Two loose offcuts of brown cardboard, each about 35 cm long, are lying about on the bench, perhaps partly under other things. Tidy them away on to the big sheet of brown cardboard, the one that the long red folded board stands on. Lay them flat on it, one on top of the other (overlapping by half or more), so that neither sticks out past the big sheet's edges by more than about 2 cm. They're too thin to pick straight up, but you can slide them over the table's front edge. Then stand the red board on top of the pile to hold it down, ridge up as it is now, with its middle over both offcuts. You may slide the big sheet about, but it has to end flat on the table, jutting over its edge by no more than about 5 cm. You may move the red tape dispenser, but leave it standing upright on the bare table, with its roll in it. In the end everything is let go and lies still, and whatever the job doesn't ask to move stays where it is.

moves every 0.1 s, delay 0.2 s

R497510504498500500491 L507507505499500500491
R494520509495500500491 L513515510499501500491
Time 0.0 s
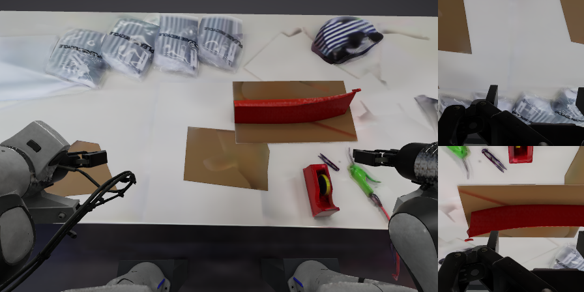C567 R599630301501588547400501501088e585586152 L420629300499588547400500498089e439586151

R491531515492500500493 L521524516498501500493
R488538521491500500500 L529529522
R486541524490500500500 L533532525497501499500
R485543525489501500500 L535533527497501499500
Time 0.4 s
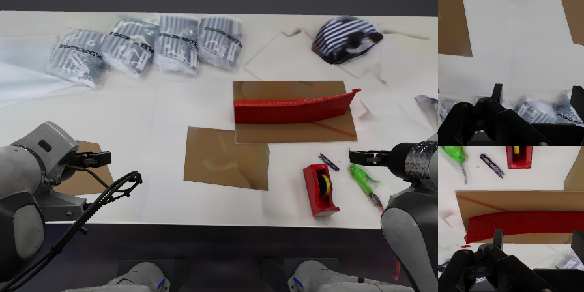C567 R598636302501590543400501500079e585583155 L422633301498589546400499499080e438584153

R485543526489501501500 L534533527497501499500
R485542526489501501500 L534533528497500499500
R486540527489501501500 L534533527497500499500
R485538528489501501500 L534533527497500498500
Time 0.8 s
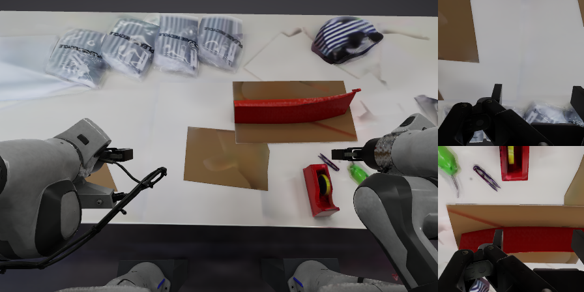C567 R594650308501594533400502499079e586573167 L431643307499590544400498501080e437578160

R485538529488501501500 L535533527497501498500
R484538530488502501500 L535533527497501498500
R484539531489502501500 L535532527497500499500
R484540531489502501500 L535531528497500499500
